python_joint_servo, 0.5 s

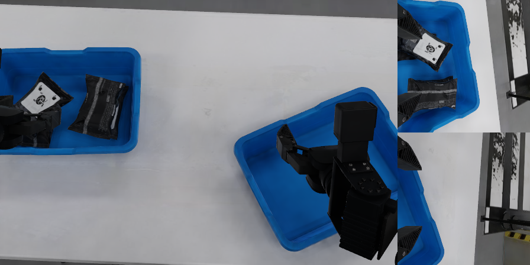R joints 0 -49 23 -129 -70 38 -46, 457 -193 184, 77 10 -63, 13 -99 -1, 83. L joints -17 67 -32 -116 89 39 37, 481 296 173, 63 -9 -77, -15 -99 0, 81. Camera 134 -16 908, 39 2 -92, 5 -100 0
right.servo_j([0.007, -0.852, 0.405, -2.255, -1.218, 0.657, -0.807])
right.gripper.move(0.083)
left.servo_j([-0.288, 1.171, -0.555, -2.028, 1.557, 0.678, 0.641])
left.gripper.move(0.081)

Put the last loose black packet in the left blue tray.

finish()
